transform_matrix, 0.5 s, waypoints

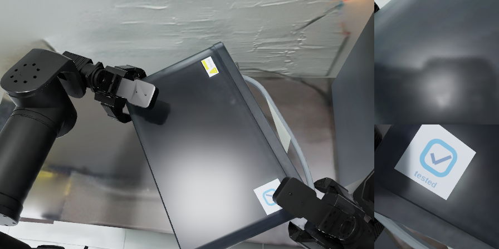R 222 76 200, 28 21 -94, 85 -51 14, 84. L 465 471 202, 20 -10 -97, -92 32 -23, 84. Camera 153 196 883, 33 19 -92, 8 -98 -18
right matrix: 0.448 0.848 0.283 0.222 0.833 -0.511 0.213 0.076 0.325 0.140 -0.935 0.200; gripper: 0.084
left matrix: -0.337 -0.919 0.203 0.465 -0.941 0.323 -0.102 0.471 0.028 -0.225 -0.974 0.202; gripper: 0.084

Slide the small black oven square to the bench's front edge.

right matrix: 0.439 0.832 0.339 0.254 0.825 -0.523 0.217 0.081 0.357 0.184 -0.916 0.211; gripper: 0.082
left matrix: -0.329 -0.932 0.152 0.441 -0.942 0.312 -0.122 0.466 0.066 -0.183 -0.981 0.186; gripper: 0.082
